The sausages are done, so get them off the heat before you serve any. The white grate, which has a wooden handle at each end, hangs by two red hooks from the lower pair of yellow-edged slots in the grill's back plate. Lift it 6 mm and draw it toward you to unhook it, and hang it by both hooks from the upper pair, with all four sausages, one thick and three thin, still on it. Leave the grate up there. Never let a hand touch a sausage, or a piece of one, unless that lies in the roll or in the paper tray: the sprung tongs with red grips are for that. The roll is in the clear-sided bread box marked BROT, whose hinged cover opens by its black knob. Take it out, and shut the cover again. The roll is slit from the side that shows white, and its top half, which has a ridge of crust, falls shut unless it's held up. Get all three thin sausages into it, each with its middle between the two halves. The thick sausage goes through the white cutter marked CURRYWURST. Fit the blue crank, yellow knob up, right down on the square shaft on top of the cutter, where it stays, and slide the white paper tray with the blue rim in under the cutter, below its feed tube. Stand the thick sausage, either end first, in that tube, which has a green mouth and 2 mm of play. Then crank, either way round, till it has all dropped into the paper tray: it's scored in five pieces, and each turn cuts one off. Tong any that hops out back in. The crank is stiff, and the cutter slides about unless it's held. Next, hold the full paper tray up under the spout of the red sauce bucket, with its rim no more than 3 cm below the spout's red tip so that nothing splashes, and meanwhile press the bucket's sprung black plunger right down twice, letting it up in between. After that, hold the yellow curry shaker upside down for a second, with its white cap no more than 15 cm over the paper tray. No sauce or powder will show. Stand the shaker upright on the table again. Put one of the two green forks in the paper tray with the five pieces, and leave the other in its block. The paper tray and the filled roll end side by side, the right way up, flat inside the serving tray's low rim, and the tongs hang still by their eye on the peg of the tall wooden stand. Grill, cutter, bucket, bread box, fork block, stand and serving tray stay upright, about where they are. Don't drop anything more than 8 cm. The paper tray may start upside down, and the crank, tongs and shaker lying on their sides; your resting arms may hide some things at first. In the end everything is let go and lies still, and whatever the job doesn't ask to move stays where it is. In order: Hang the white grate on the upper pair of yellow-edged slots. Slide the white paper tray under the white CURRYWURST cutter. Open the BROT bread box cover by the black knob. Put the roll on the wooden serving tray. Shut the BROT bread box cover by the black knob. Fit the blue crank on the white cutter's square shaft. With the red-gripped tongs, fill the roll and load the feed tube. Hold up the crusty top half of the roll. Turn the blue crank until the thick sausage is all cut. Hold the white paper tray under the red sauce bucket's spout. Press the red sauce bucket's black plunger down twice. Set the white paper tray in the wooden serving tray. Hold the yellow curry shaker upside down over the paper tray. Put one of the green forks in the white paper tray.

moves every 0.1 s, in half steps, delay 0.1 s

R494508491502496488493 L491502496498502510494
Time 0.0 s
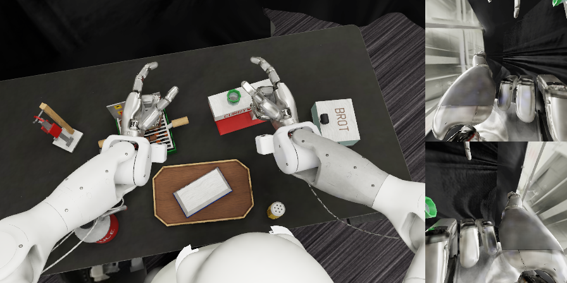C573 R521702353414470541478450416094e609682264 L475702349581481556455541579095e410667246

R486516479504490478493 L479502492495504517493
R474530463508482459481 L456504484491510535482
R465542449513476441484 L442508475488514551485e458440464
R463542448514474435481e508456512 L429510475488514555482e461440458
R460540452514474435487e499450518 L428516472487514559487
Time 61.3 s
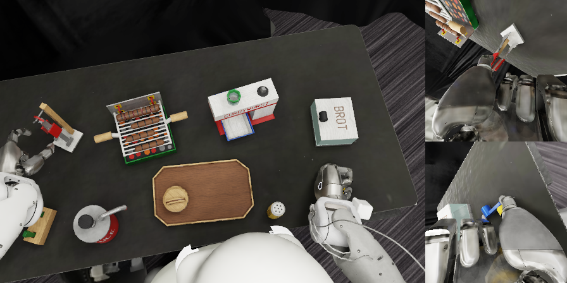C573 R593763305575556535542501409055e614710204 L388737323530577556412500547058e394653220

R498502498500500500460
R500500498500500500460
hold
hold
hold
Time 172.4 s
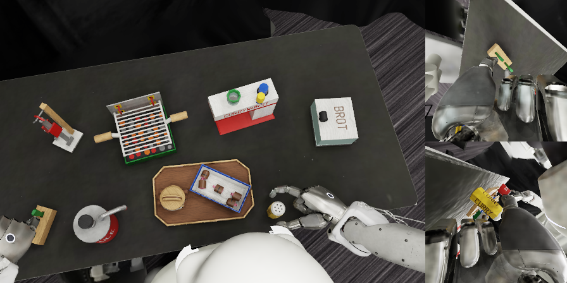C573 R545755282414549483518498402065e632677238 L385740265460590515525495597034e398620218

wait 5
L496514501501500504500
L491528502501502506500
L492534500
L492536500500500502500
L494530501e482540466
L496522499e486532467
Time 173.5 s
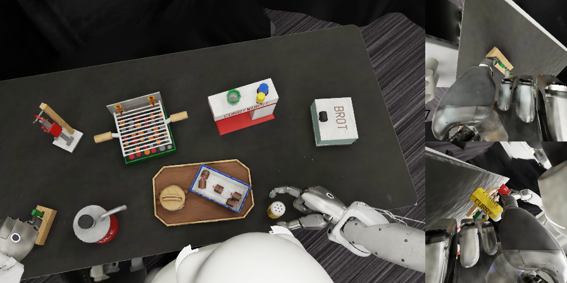C573 R545755282414549483518498402065e632677238 L383748266457589516526495597034e395627214

L498510502500500500465
L500504500500500500465
L500500500500500500490
L500500500500500500491
L500500500500500500491
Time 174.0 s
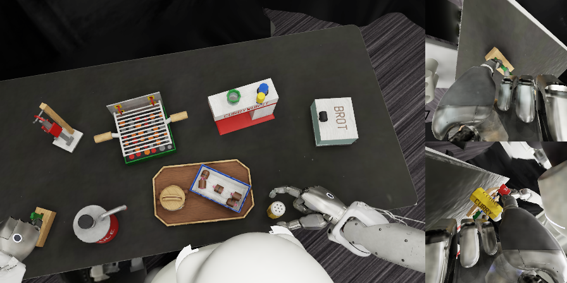C573 R545755282414549483518498402065e632677238 L382750266457589516526495597013e393631210

hold
hold
hold
hold
hold
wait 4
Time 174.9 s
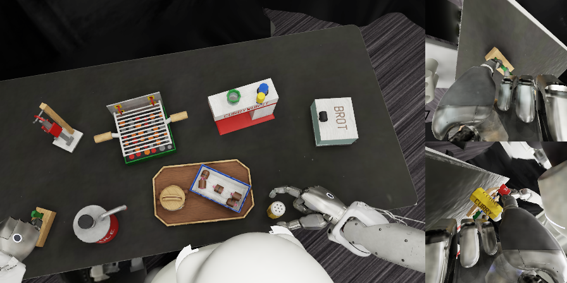C573 R545755282414549483518498402065e632677238 L382750266457589516526495597013e393631210

hold
hold
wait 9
R510488502 L500488500
R517476505 L500478500
R529462507 L498468502
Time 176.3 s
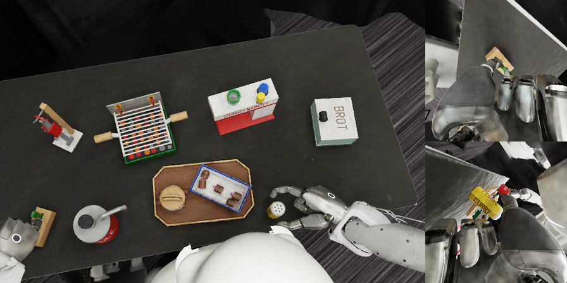C573 R546754282414549483519498402065e633675236 L382748266457589516526495597013e394628212

R537450507 L498464502
R541446510500500500512 L499458504
R543444510500500500512 L501452504
R541446508500500500517 L525460529504496491491
R539450507500500498512 L549472552505494483491
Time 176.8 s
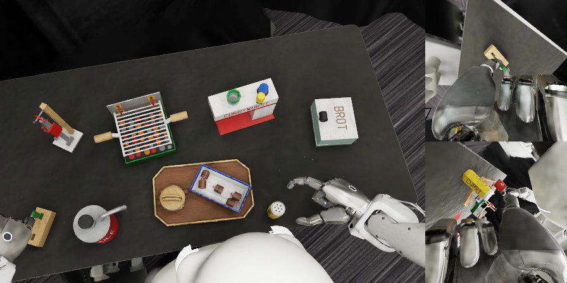C573 R556740284414549482519498402079e638667227 L384738267458589516525494597012e399618217

R528464505500500500509 L571480568505492474491e508492520
R516478503500500500505 L583486579506490471491e504504523
R506490501 L595490571505494474491
L600492561504494478491
L607492550505498485491
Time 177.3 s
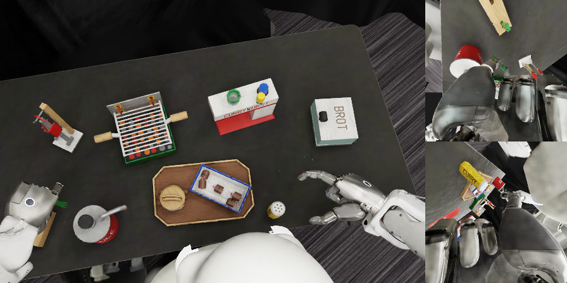C573 R561733285415549482519498402091e639663221 L405733286479596519515484598012e400618221

L612492543504500489491
L613494535503502493491
L615496528505504497491
L618496524505504497491
L618498522502504498491e486574518
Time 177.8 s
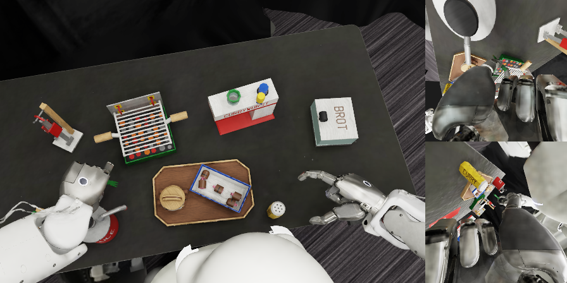C573 R561733285415549482519498402091e639663221 L437730298487596524515478596012e400626228

L618500522501506496491e460634476
L614502519501504494491e472658476
L627510518495506485491e497646506
L639516516490506478491e522620537
L645532507480510466491e535592551
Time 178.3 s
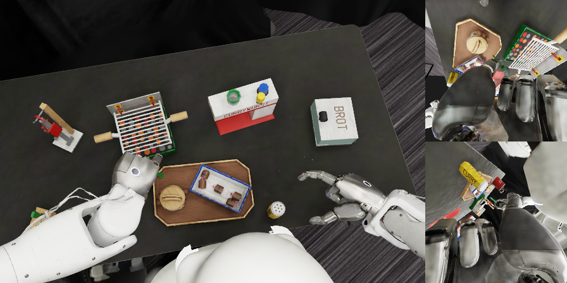C573 R561733285415549482519498402091e639663221 L467731303496597524519477595013e398649232

L623544493475514461491
L609544492472514456491
L604548489468514453491
L583540489475512461491
L565532490481510470491
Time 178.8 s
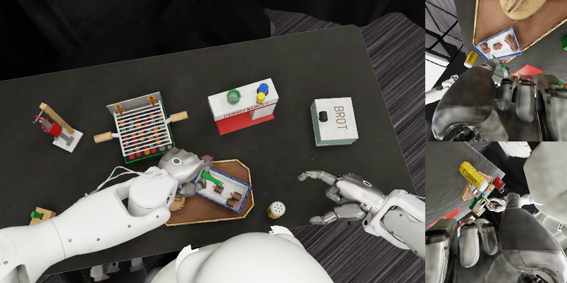C573 R561733285415549482519498402091e639663221 L498742302536593498525493597013e407666243

L544522494486508479491
L527514495492504488491
L513506498497502495491
hold
hold
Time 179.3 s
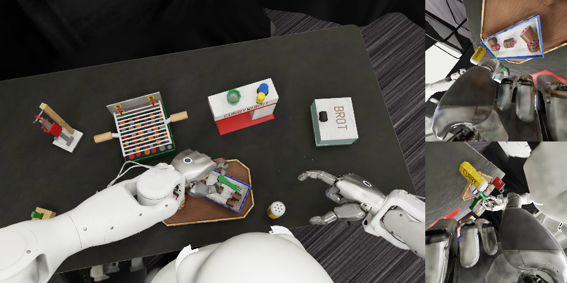C573 R561733285415549482519498402091e639663221 L507746301548587487529498596013e412672247

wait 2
L504512503
L507526507
L507532505
L506532503
L504526501
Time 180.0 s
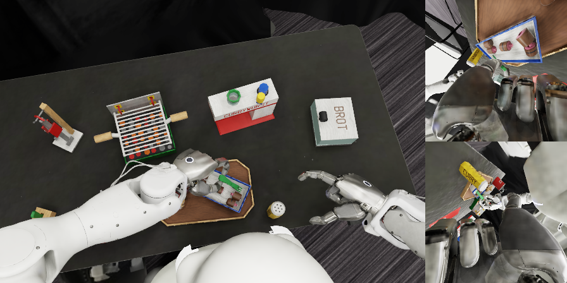C573 R561733285415549482519498402091e639663221 L508752302548587487529498596013e415674248

L502520498
L500510498500500500520
L500502498500500500520
L500500500500500500513
hold
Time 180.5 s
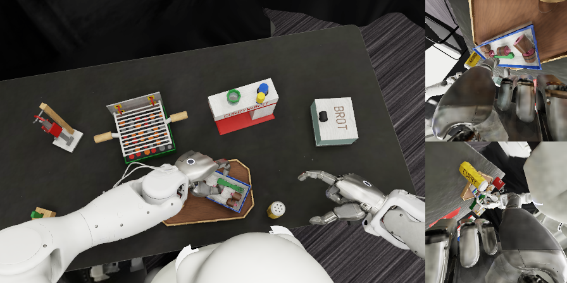C573 R561733285415549482519498402091e639663221 L508755302548587487529498596026e416676248

hold
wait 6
L500486500
L500474500
L507452503500500500510
L518436503500500500510
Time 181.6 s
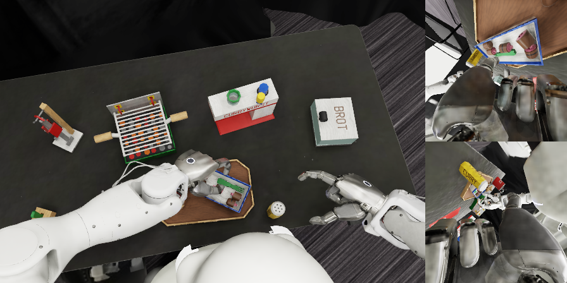C573 R561733285415549482519498402091e639663221 L509751302548587487529498596030e415674248

L529440507500500500522
L539446509500500500519
L545448508500500500526
L545452508500500500519
L541456508500500500524
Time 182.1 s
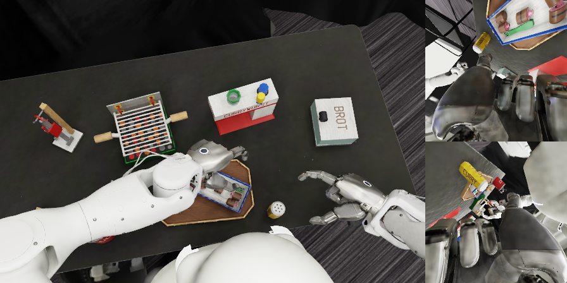C573 R561733285415549482519498402091e639663221 L518735304548587487529499596067e417670252

L537458507500500500517
L526470505500500500512
L516482503500500500507
L508492501
hold
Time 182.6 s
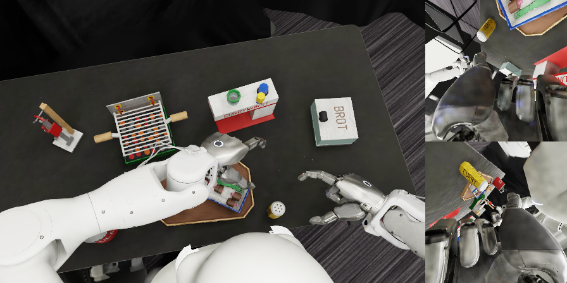C573 R561733285415549482519498402091e639663221 L525728305548587487529499596091e420669256

hold
hold
hold
hold
hold
